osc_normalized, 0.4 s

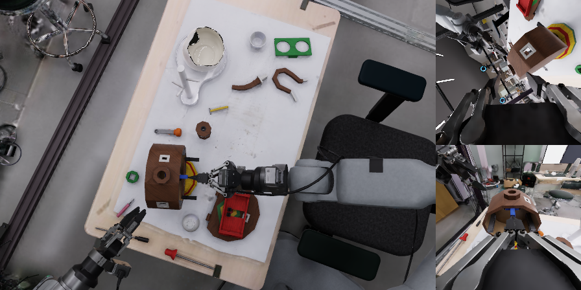R 466 -216 196, 76 53 -37, 57 -82 0, 0. L 511 -72 234, 1 -97 -26, 38 24 -89, 56. Camera 399 -233 1037, 8 -11 -99, -78 -62 1

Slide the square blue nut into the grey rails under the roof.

[0.037, 0.029, -0.001, 0.000, 0.000, 0.000, 1.00, 0.000, 0.000, 0.000, 0.000, 0.000, 0.000, -0.12]
